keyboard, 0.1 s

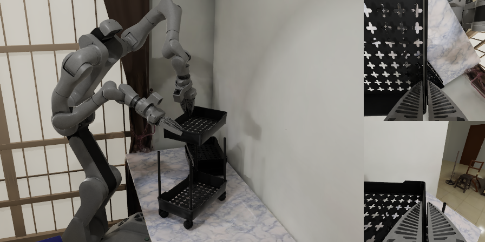R -7 623 1564, 81 42 -41, -45 -2 -90, 10. L 35 634 1851, 12 92 37, -89 -6 44, 9. Camera 1061, 0 34 94, 100 0 0

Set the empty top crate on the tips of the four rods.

R> a6 f2 s15 e1 x10 L> f2 s16 e1 x9
